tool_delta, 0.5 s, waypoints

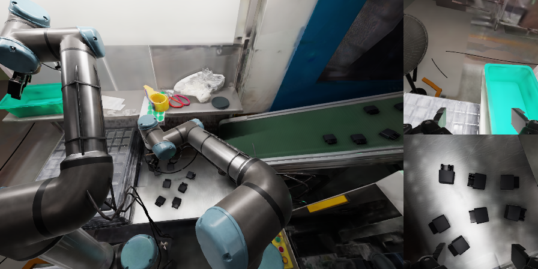R -196 750 468, 0 100 0, -29 0 -96, 87. L -644 345 520, -65 76 -1, -19 -16 97, 88. Camera 949, 2 74 68, 100 -3 0

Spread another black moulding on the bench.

done
